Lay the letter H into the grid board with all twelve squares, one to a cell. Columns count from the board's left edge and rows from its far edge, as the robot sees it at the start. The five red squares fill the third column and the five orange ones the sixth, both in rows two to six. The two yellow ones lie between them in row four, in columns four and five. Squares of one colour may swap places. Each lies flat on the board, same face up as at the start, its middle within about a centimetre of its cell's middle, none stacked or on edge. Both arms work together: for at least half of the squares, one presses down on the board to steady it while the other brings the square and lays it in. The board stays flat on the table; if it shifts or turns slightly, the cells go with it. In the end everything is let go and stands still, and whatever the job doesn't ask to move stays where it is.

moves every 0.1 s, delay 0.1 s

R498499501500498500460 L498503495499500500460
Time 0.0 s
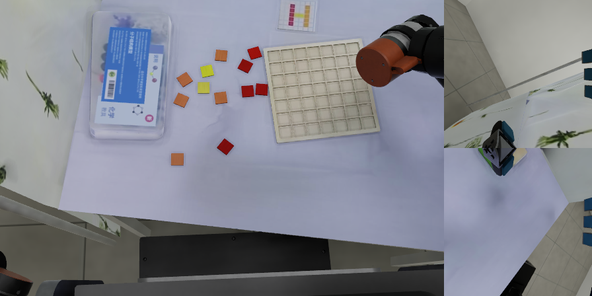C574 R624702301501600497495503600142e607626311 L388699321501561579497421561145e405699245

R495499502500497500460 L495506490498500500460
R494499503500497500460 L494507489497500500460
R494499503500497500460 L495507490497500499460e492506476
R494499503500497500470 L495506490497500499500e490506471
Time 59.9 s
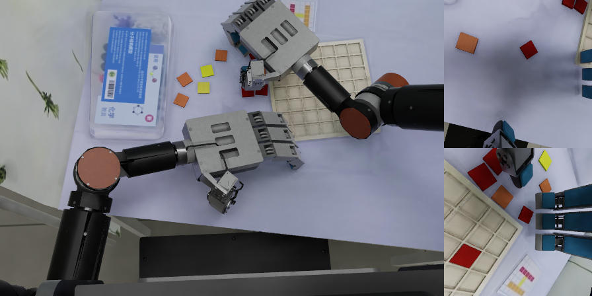C574 R509720363494599513514514402018e605653305 L506718296485598487566520573141e432689233

hold
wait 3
R501506500
R503512500
R503510500
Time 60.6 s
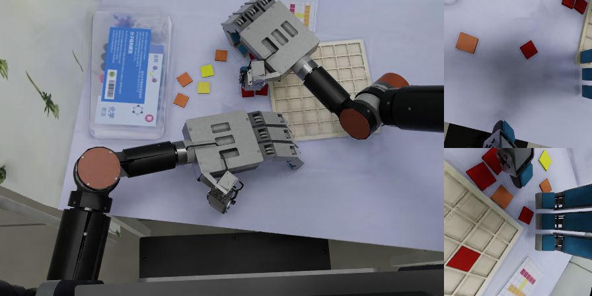C574 R510722364493599513514514402018e604654304 L506718296485598487566520573141e432689233

R502506500
R501504500
R504502500
R507501500
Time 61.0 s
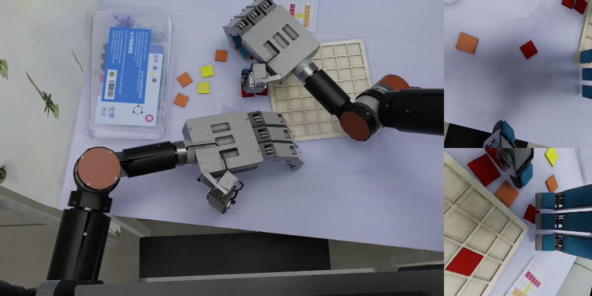C574 R511725363493599513514513402017e604655303 L506718296485598487566520573141e432689233

R506500501
R504500501
R503499500
R501498500
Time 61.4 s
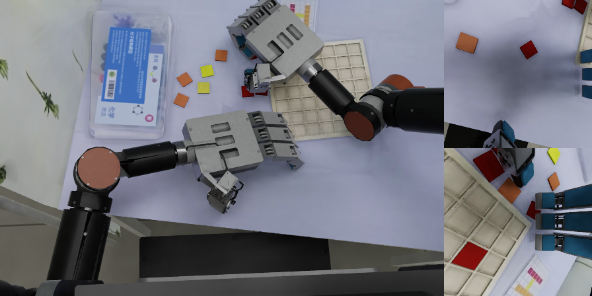C574 R513724364493599513514514402018e606655304 L506718296485598487566520573141e432689233

R501496500
R501494500
R502493501
R503492501
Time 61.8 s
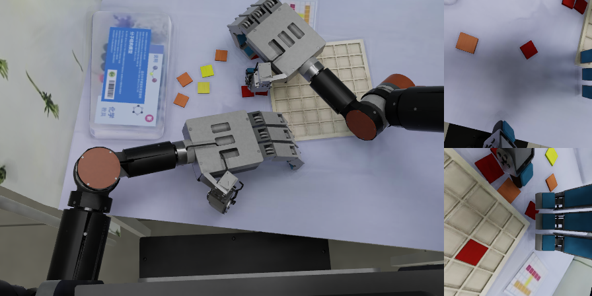C574 R513722364493599513514514402018e607653305 L506718296485598487566520573141e432689233

R505493501
R506494501
R507495501
R507496501
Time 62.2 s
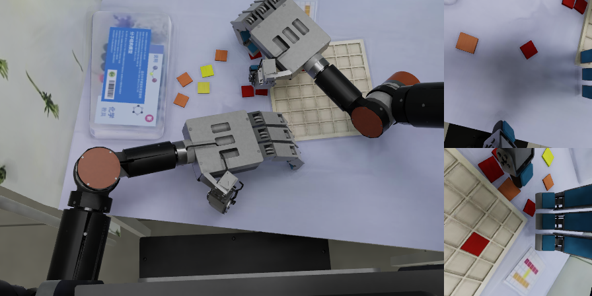C574 R515719364493599513514513402018e610651306 L506718296485598487566520573141e432689233

R507498501
R507498501
R506499501
R505500501
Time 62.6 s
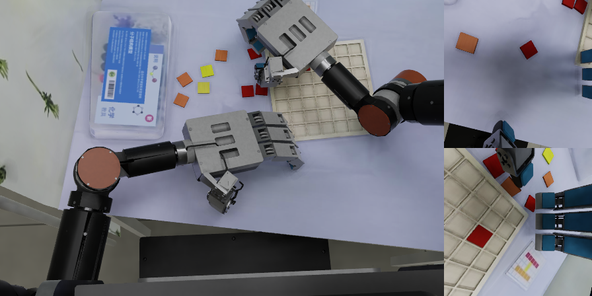C574 R518718364493599513514513402018e613650307 L506718296485598487566520573141e432689233

R503500500
hold
R501499500
R501498500
